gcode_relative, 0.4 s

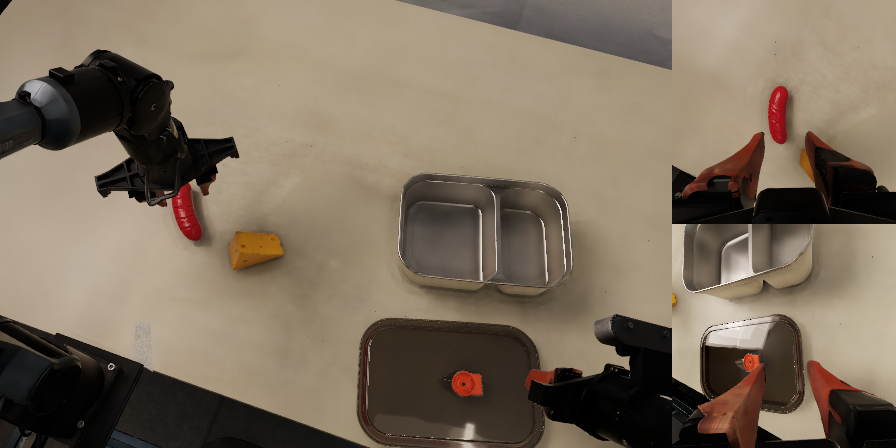R 175 -238 72, 31 42 -85, 21 -90 -37, 46. L 262 263 83, 7 5 -100, 62 -79 0, 46. Camera -9 -38 720, 41 14 -90, 32 -95 0

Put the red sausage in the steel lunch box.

T1 G91 G1 X0.0 Y0.0 Z0.0 A0.0 B0.0 C0.0 S46.0
T2 G91 G1 X0.0 Y0.0 Z0.0 A0.0 B0.0 C0.1 S46.2
